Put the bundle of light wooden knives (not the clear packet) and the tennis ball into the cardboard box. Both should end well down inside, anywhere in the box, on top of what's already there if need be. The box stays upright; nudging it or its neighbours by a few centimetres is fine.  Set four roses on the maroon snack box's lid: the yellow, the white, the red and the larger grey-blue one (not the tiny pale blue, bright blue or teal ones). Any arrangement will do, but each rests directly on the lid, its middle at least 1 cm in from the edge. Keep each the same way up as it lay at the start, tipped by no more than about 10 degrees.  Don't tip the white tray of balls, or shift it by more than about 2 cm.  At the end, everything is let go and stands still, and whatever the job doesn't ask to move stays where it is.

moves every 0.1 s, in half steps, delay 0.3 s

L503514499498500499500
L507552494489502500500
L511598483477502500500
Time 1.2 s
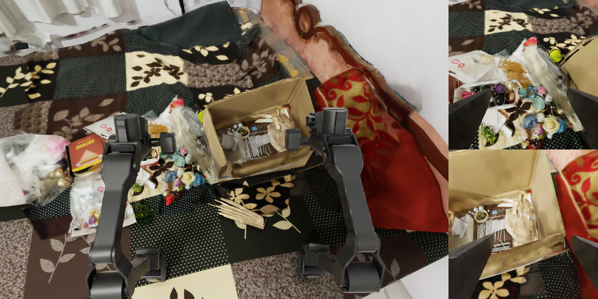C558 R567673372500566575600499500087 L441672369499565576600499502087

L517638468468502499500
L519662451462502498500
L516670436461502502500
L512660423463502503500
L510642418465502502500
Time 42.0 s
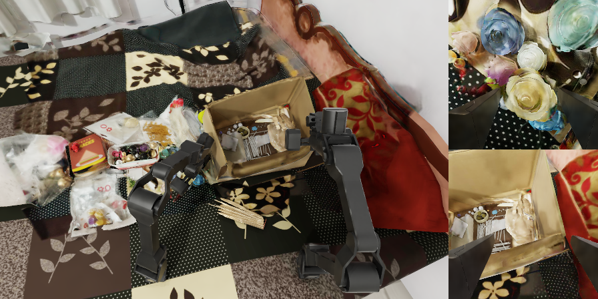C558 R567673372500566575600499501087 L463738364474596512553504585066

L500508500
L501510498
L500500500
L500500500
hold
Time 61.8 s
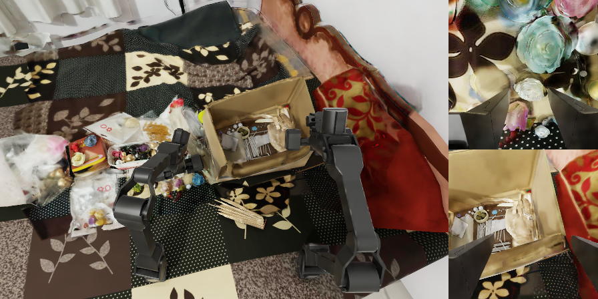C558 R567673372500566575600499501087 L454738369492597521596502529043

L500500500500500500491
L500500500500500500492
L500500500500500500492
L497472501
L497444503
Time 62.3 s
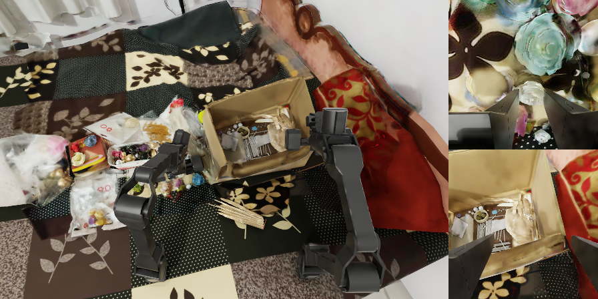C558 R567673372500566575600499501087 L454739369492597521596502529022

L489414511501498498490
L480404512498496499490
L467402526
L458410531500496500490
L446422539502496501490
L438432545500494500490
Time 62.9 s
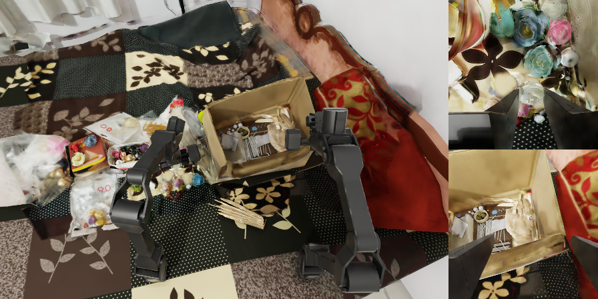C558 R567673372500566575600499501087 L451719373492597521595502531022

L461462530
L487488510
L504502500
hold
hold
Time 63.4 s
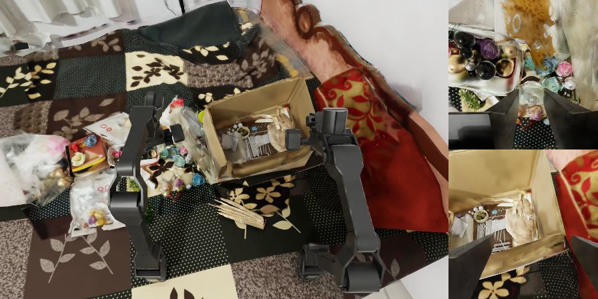C558 R567673372500566575600499501087 L440707381491597520594502533022

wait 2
L483500504500494500490
L439498515500474500490
L379492524500450500490
L329494522500430500490
L298496506500420500490
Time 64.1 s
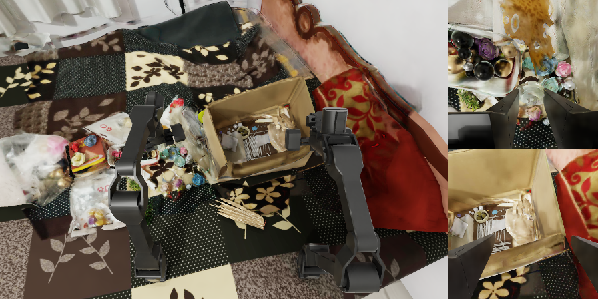C558 R567673372500566575600499501087 L437707382490598520592501539022

L289502485500418500490
L305504466500426500490
L344504459500440500490
L405504470500462500490
L461500485500484500490
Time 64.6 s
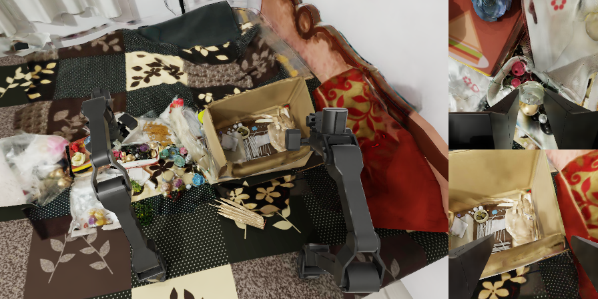C558 R567673372500566575600499501087 L389707382480598509549502587022

L494500498
hold
hold
hold
hold
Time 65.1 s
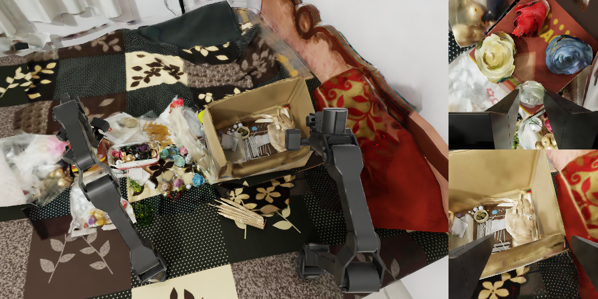C558 R567673372500566575600499501087 L377708378479598505533503594022

L500512500
L498524499501500503490
L500522500
L500510500502500501522
L500500500500500500522
L498498499500500500515
hold
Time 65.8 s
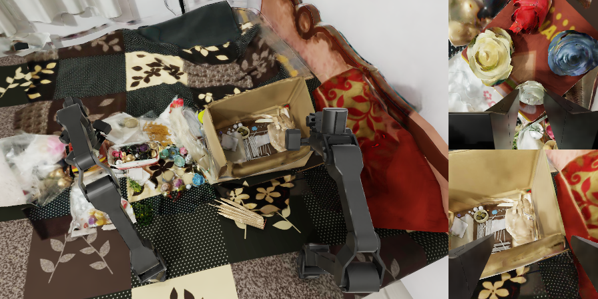C558 R567673372500566575600499501087 L377711378478597505533503594027

hold
hold
hold
hold
L500468496501508503500
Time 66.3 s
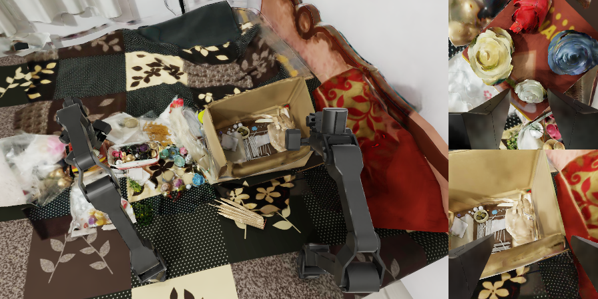C558 R567673372500566575600499501087 L377711378478597505533502594042

L499438491503514503500
L497416480506522507500
L496410466506528507500
L492414458507532509524
L494418455507534509524
L493422450506532507512
L492424448506532507500
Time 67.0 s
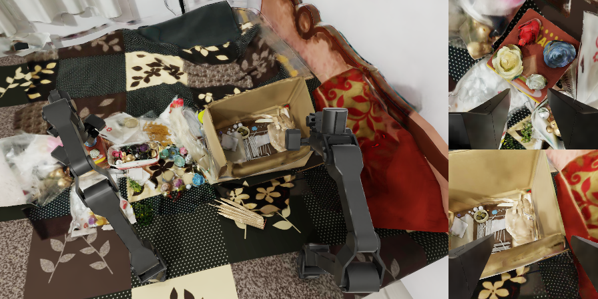C558 R567673372500566575600499501087 L376692372476596514551500586054

L496454466505520504500
L500484489501506503500
hold
hold
hold
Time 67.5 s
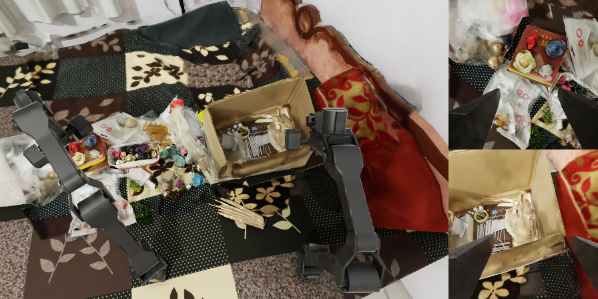C558 R567673372500566575600499501087 L375679363476594524568498573066

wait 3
R489508496498496499500
R459532484493482497500
R419564465485464494500
R389592442480448490500
R374612415476434489500
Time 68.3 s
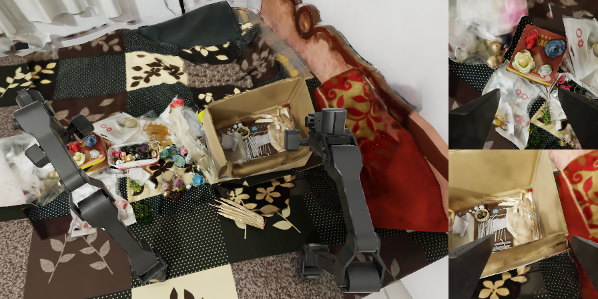C558 R564675371498568573600498505087 L375679363476594524568498574066

R374622389475426488500
R385626370475424486500
R408624360477426487500
R434612361479430488500
R457594374483440489500
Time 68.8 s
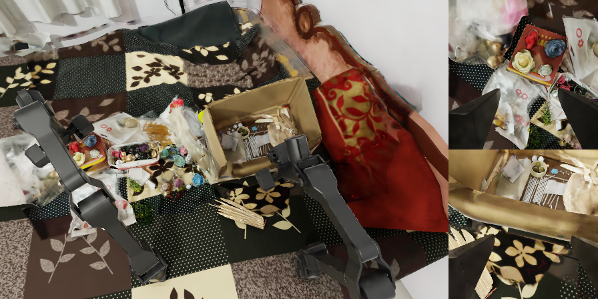C558 R534702348470582548581496558087 L375679363476594524568498574066

R476570401488454491500
R489544440493472495500
R496516477496488499500
R500502496
hold
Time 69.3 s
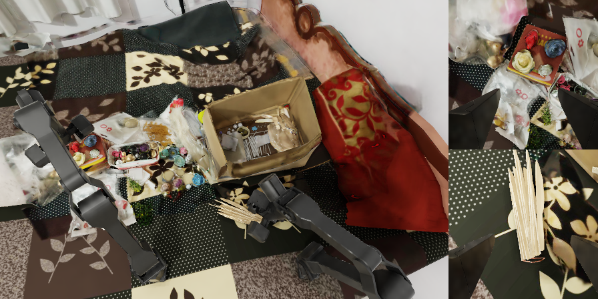C558 R525723320461590519546501589087 L375679363476594524568498574066

hold
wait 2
R492506505
R485514511
R482518514
R483520517
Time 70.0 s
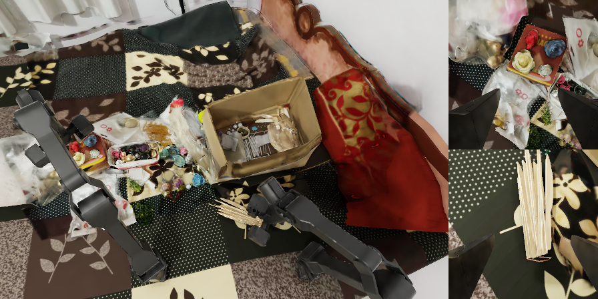C558 R524724320461590518545502589087 L375679363476594524568498574066

R481520516
R483520515
R483518515
R487514512
R487516510501500498500
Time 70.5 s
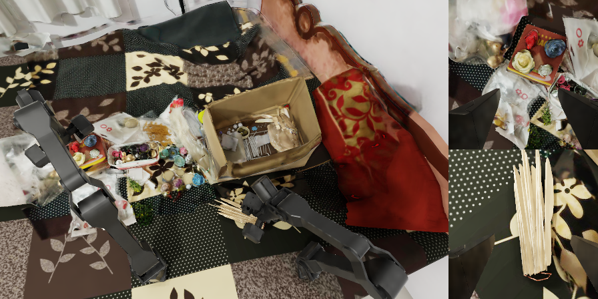C558 R519729323460590518545502589087 L375679363476594524568498574066

R487520510
R485524511
R485524511
R487524510
R487526510501500498500
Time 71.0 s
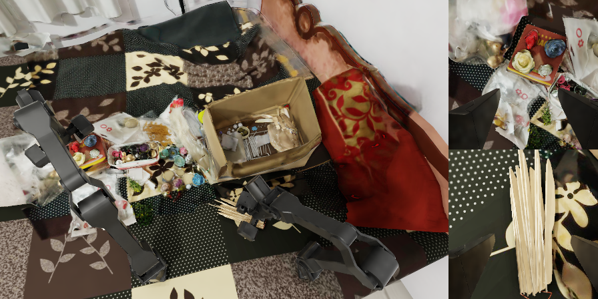C558 R516734326461590518545501589087 L375679363476594524568498574066

R491516507
R492516503
R494522504
R495524502
R497512501499500497460
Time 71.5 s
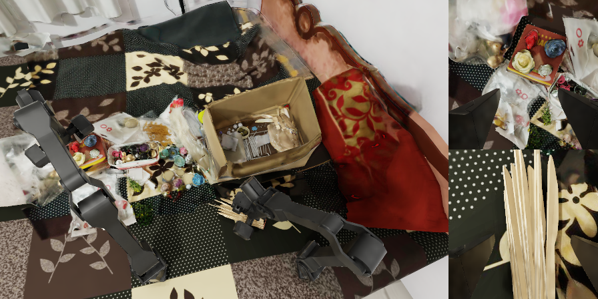C558 R514739328462591518545500590087 L375679363476594524568498574066

R499502502499500497460
R500500500500500500500
R500500500500500500517
R497498503502500501519
R500498500500500500514
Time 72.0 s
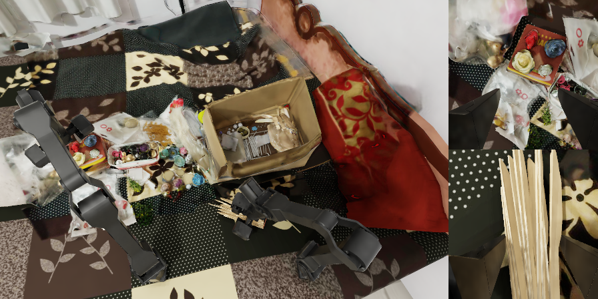C558 R513741328463591518545500589056 L375679363476594524568498574066

R502498501
hold
hold
hold
hold
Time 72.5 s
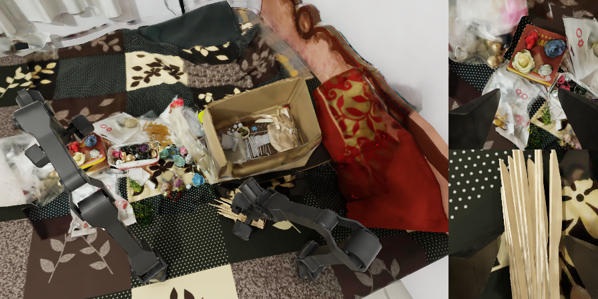C558 R513741328463591518545500589072 L375679363476594524568498574066

R500496500
R502496501
R499496502500500500462
R500498500500500500462
R500498500500500500476
R500500500500500500480
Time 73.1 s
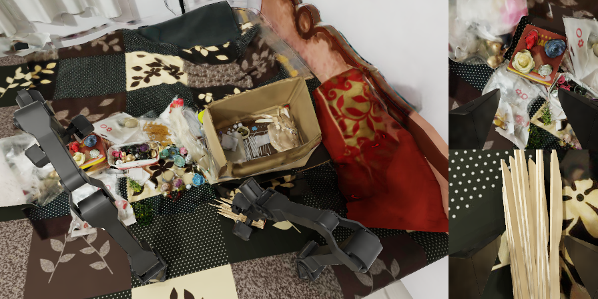C558 R514740328463591518545500589060 L375679363476594524568498574066

R499500502500500500480
R500500500500500500480
R491468495
R485438488
R480408490503500499490
R482398491
R487390499504502500490
